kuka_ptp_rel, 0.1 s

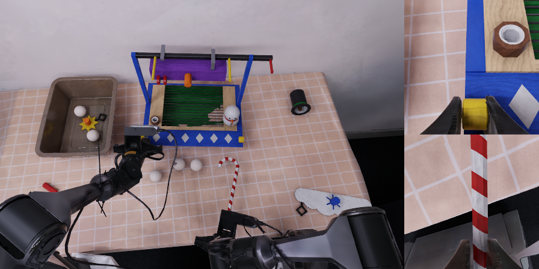R joints 90 83 -40 -11 58 113, 38 -103 72, 12 -8 -99, -32 -95 4, 9. L joints -38 101 -42 -68 -26 42, 374 120 81, 76 -7 -64, -9 -100 0, 16. Camera 4 -29 856, 43 -5 -90, -8 -100 2

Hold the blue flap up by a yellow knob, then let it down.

R: PTP_REL {A1 -2.39, A2 -2.38, A3 2.54, A4 -0.14, A5 -0.47, A6 -0.39}
R: GRIP(0.0)
L: GRIP(0.6)
